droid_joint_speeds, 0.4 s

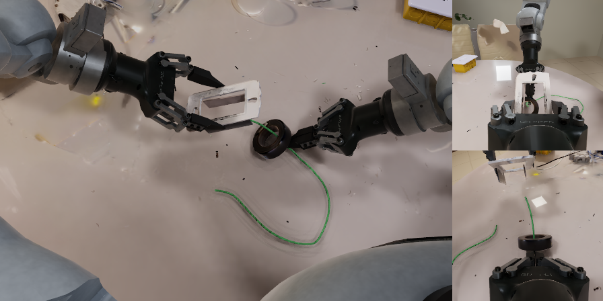R joints -149 -52 60 100 79 8 -15, 395 -62 32, 9 69 -72, 96 -26 -13, 2. L joints 155 40 -70 -86 -73 -33 46, 406 62 132, -10 -92 -38, -99 11 0, 65. Camera -17 204 868, 42 -17 -89, -8 -98 15

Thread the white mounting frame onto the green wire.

[0.00, 0.00, 0.00, 0.00, 0.00, 0.00, 0.00, 1.00, 0.09, 0.05, -0.05, 0.05, 0.02, -0.01, -0.04, 0.77]
